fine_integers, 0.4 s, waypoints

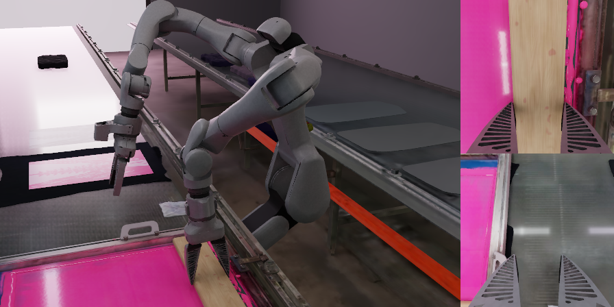R 361 -109 154, 25 0 -97, 0 -100 0, 82. L 175 302 34, -8 6 -100, -100 2 8, 91. Base. Camera 535 1480 833, -32 -88 -34, -94 34 0
36135,-10870,15425,-31157,74,-4002,8241,17475,30185,3357,21833,-22335,-1463,9052,0,0,0

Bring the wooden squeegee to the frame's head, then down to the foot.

36117,-10879,15403,-31149,9,-4017,8419,21667,29935,5306,21967,-22236,-1305,8399,-24,-54,1
